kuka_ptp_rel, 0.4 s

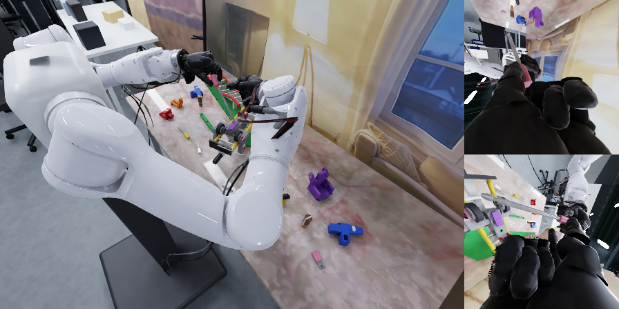R joints -39 -42 42 -97 36 17 44, 421 -23 380, -54 84 9, -61 -46 65, 21, tips -13 -134 178, -11 -168 181, -18 -134 104, -4 -136 98, 14 -135 95. L joints 80 -40 -70 -119 30 -21 1, 402 43 372, -22 -91 -34, 82 -36 44, 15, tips 15 142 191, 13 167 180, 1 131 108, 14 131 99, 30 132 94. Camera 39 -550 773, 39 54 -75, 81 -59 0

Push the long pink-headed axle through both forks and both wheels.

R: PTP_REL {A1 0.18, A2 0.05, A3 0.08, A4 0.19, A5 0.00, A6 -0.02, A7 0.10}
R: GRIP(28.0)
L: GRIP(4.7)
